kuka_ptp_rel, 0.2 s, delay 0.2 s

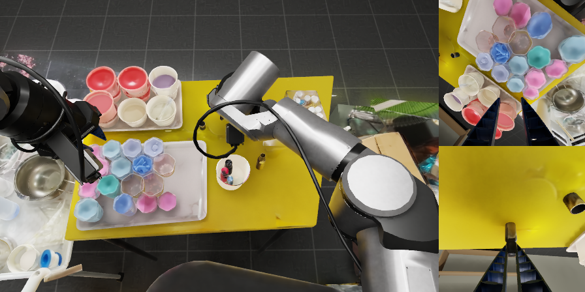R joints -96 -18 82 -50 108 -57 -43, 583 59 49, 48 13 -87, -26 97 0, 10. L joints -80 104 -63 -118 -71 -71 3, 350 302 164, 20 -17 -97, -74 62 -26, 31. Camera 137 0 716, 42 8 -91, 19 -98 0

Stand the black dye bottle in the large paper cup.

R: PTP_REL {A1 -0.12, A2 0.42, A3 0.03, A4 0.59, A5 0.03, A6 -0.20, A7 -0.16}
R: GRIP(0.0)
